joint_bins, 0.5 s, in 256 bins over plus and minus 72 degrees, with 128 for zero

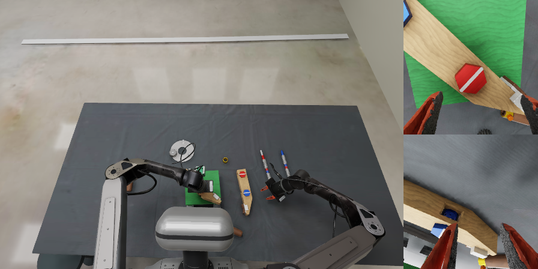R joints 19 112 -67 2 -58 95, 357 -322 75, -1 41 -91, -83 -51 -21, 38. L joints -35 169 -61 18 85 -107, 354 -15 175, 15 -16 -98, -4 -99 15, 70. Camera 52 -24 1212, 50 1 -87, -1 -100 -2

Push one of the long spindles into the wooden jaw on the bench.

131 129 125 121 124 115 99 126 127 120 118 125 121 186
